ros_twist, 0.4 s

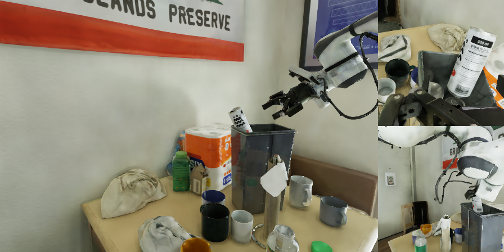R 722 -178 422, 56 64 -52, 82 -50 27, 88. Camera 260 569 538, 77 -60 -20, -61 -79 0

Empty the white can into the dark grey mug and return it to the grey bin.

twist: {linear: {x: 0.042, y: 0.009, z: -0.016}, angular: {x: 0.19, y: 0.03, z: -0.27}}
gripper: {position: 0.088}
